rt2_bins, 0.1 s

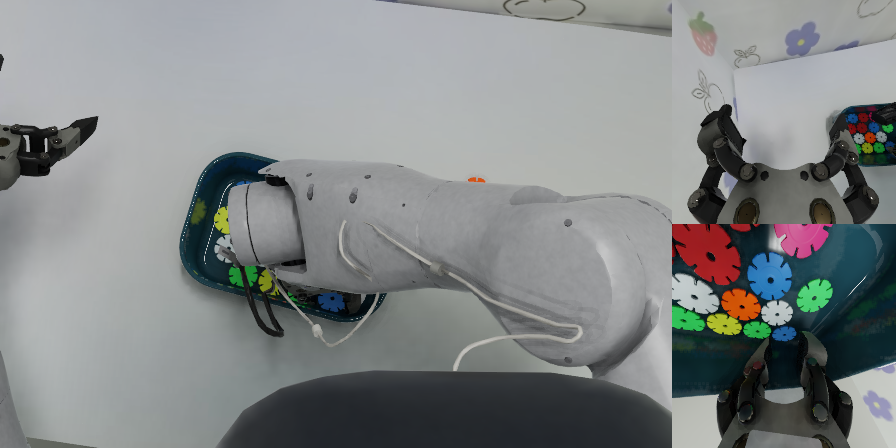R 297 42 25, -16 -15 -98, 18 -98 13, 35. L 458 347 219, 79 -21 -57, -27 -96 -2, 121. Camera 187 30 1020, 19 1 -98, 5 -100 0

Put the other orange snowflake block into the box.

0 129 128 141 129 129 129 170 128 128 128 128 128 128 0
